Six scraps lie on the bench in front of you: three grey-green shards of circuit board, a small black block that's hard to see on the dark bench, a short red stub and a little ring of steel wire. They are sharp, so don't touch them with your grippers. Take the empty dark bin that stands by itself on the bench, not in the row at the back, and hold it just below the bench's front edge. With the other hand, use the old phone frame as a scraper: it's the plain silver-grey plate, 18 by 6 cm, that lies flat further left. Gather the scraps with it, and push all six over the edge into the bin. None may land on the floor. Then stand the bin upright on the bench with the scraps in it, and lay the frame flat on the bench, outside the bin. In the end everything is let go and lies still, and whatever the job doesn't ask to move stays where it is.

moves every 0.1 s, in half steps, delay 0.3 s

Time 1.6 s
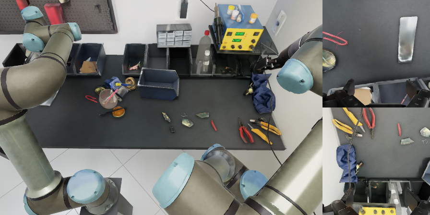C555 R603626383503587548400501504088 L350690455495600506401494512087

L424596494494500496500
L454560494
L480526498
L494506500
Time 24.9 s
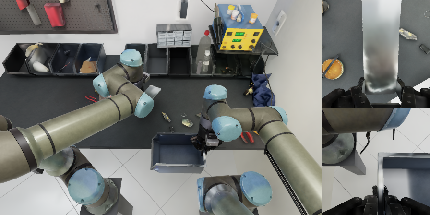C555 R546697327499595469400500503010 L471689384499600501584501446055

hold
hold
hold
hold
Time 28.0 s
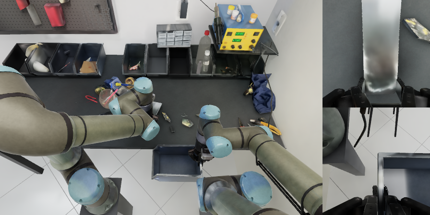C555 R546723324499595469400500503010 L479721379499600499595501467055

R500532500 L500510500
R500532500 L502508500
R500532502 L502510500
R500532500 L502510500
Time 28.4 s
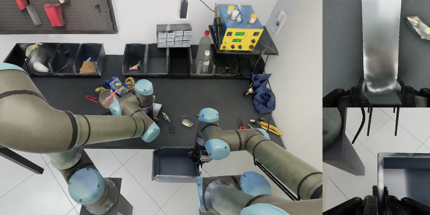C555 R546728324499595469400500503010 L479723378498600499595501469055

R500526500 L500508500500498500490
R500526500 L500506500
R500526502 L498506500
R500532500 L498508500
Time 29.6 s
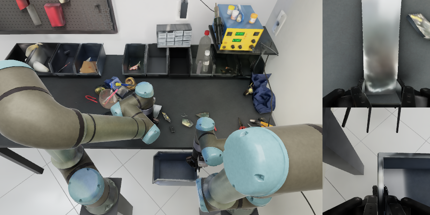C555 R546745324499595469400500503010 L480727378499600499595501470055

R506508525 L504508498500506500490
R508502529 L510504497500512500490
R511498535 L514502495500518500490
R512500531500502500490 L514500497500518500490
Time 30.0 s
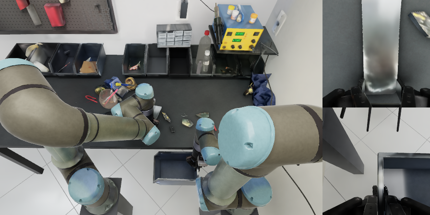C555 R546748326499595469400500503010 L480729378499600499595501469055

R506500521 L516500497500526500490
R503500510 L518500499500536500490
L518500497500544500490
L520498498500544500490
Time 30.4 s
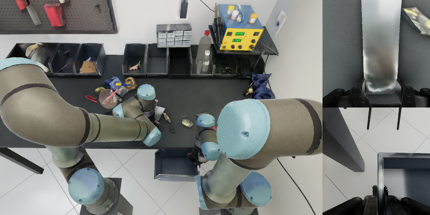C555 R548748331499595469400500504010 L482730377499600499591501458055

R502498504 L521498494500542500490
R502498504 L521500492500542500490
L519500490500542500490
L519500490502542500490
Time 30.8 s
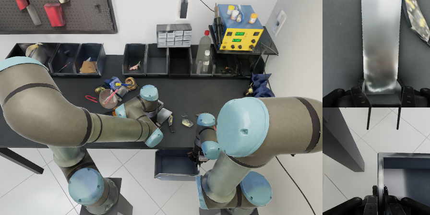C555 R548748331499595468400500504010 L486730376499600500576501435055

L517500487502542502490
L515500485500544500490
L513498485500544500490
L513498485500544500490
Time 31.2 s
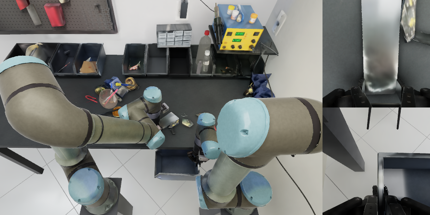C555 R548748332499595469400500504010 L489730374498600500556501417055

L513498485500542500490
L511498485500542500490
L509500483500542500490
L509498483500544500490
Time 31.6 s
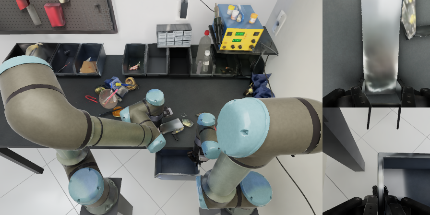C555 R548748332499595469400500504010 L492730372498600501531501405055

L507498483500544500490
L505498482500542500490
L506500480500542500490
L504500480500542500490
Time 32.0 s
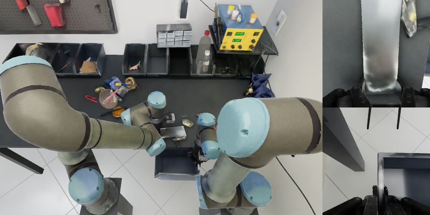C555 R548748332499595469400500504010 L493730368498600501504501400055

L500498476502528498490
L494498475502514498490
L492498475
L492498479
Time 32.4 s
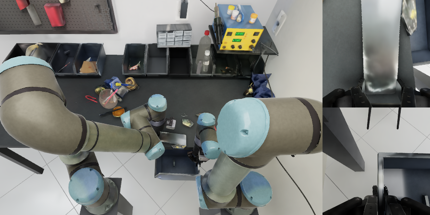C555 R548748332499595469400500504010 L494730364498600501479501402055

L494498479500502500490
L495498484
L495500486
L498500494
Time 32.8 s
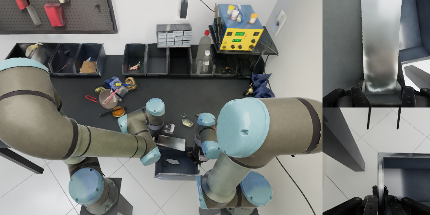C555 R548748332499595469400500504010 L492730360499600502477502403055

hold
L502494504
L502488506
L502486506
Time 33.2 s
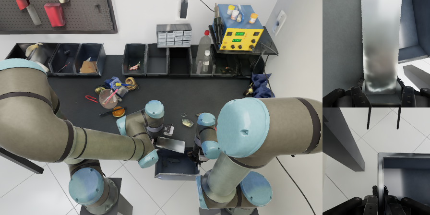C555 R548748332499595469400500504010 L492730358499600502477501403055

L502486506
L502488506
L502488506
L502490506
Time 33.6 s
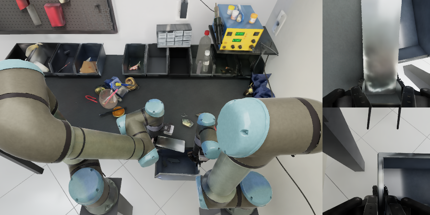C555 R548748332499595469400500504010 L492728359499600502477501403055

L502490506
L502490506
L502492504
L500492504
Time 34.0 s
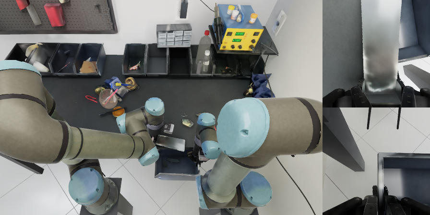C555 R548748332499595469400500504010 L492727360499600502477501403055

L500492504
L502492504
L502492504
L502492504
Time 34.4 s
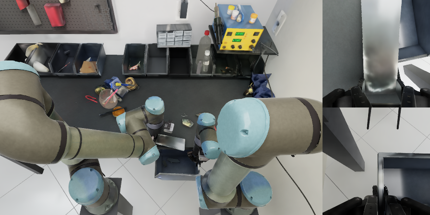C555 R548748332499595469400500504010 L491726360499600502477501403055

L502492504
L502494504
L502494504
L500492506
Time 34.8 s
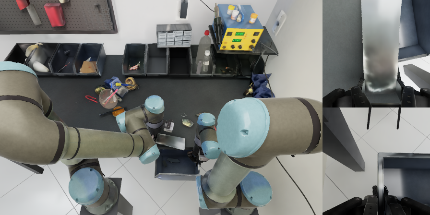C555 R548748332499595469400500504010 L492725361499600502477501403055

L502492504
L502494504
hold
hold
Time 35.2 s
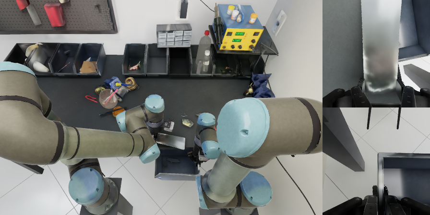C555 R548748332499595469400500504010 L492724361499600502477501403055

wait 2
R512500499 L502498502500496500490
R524500500 L504500502500492500490
R532502499 L504500504500488500490
R532502499 L504502504500486500490
R532500497 L504500504500486500490
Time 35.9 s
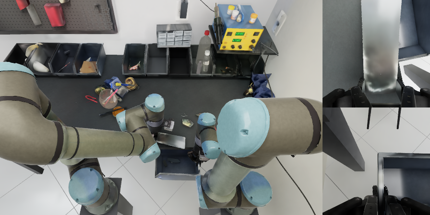C555 R549748332499595469400500504010 L492723362499600502478501402055

R532500497 L504502504500486500490
R526500496 L504502502500490500490
R526502498 L504502502500490502490
R528500498 L506500502500490500490
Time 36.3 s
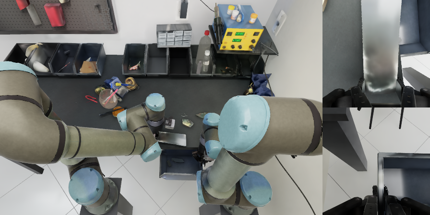C555 R555748332499595469400500504010 L493723362499600502486502401055

R532500499 L506500504500488500490
R532500497 L504502504500486500490
R532500497 L504502504500486502490
R532500497 L504502502500486502490
